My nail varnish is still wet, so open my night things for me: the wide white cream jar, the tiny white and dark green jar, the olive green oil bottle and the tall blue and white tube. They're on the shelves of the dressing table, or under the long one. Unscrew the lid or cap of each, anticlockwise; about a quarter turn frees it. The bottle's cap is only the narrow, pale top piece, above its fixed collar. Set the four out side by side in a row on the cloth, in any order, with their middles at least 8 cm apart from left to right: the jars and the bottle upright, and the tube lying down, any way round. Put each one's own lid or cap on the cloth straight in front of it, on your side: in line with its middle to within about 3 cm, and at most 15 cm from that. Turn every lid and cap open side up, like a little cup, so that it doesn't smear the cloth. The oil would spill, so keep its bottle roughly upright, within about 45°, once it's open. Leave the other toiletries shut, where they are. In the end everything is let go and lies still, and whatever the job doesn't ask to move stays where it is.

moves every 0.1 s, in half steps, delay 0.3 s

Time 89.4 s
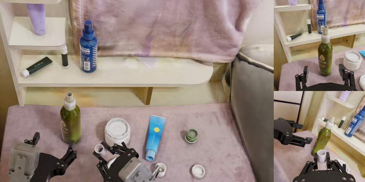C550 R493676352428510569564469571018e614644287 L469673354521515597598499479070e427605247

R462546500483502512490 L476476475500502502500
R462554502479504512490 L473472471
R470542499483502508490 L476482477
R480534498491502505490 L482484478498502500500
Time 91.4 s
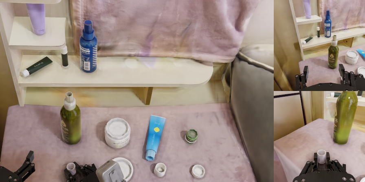C550 R479698353429515569570500572018e588644283 L455658339524518595597499476070e422577246

R500504500
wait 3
R502502500500500500533
R502502500500500500533
R502502500500500500527
R502502500500500498509
hold
hold
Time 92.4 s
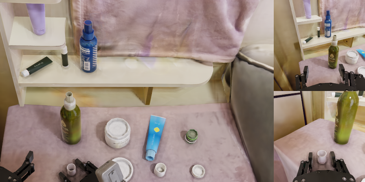C550 R478698353429515568569500572048e588644283 L455658339524518595597499476070e422577246

hold
hold
hold
hold
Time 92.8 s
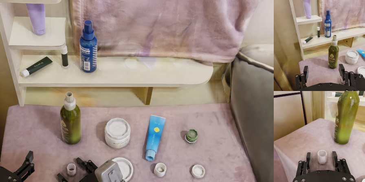C550 R478698353429516568569499572050e588644283 L455658339524518595597499476070e422577246

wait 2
R502498500
R502494500
R502480498
R501466494
R501444488
R505432487
R507430487
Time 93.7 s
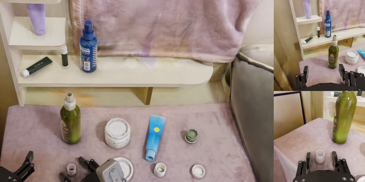C550 R480696353429517569569498572050e592645284 L455658339524518595597499476070e422577246

R507434487
R503450488
R501464492
R498480496
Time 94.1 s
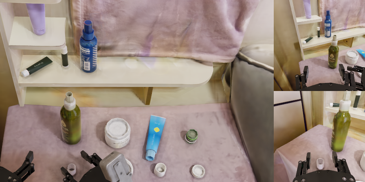C550 R482684351429517568569498572050e600646284 L455658339524518595597499476070e422577246

R496486498
R496490500
R496490500
R496492500
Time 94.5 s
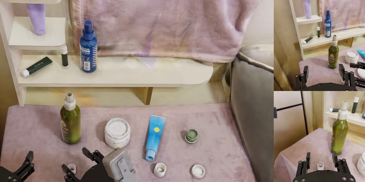C550 R482681350429517568569498572050e603646285 L455658339524518595597499476070e422577246

R496492500
R496492498
R496494498
R496498498
hold
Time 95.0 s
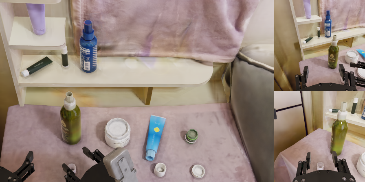C550 R482680350429516568569499572050e603646285 L455658339524518595597499476070e422577246

hold
hold
hold
hold
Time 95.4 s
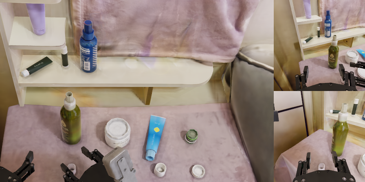C550 R482680350429516568569499572050e603646285 L455658339524518595597499476070e422577246

hold
hold
hold
hold
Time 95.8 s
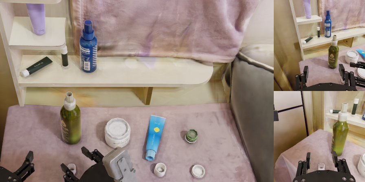C550 R482680350429516568569499572050e603646284 L455658339524518595597499476070e422577246

hold
hold
hold
hold
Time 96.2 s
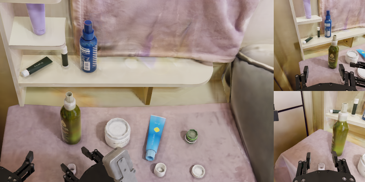C550 R482680350429516568569499572050e603646284 L455658339524518595597499476070e422577246

hold
hold
hold
hold
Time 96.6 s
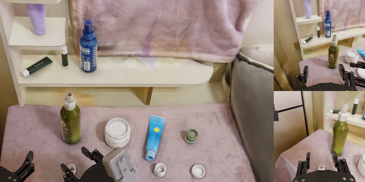C550 R482680350429516568569499572050e603646284 L455658339524518595597499476070e422577246

done
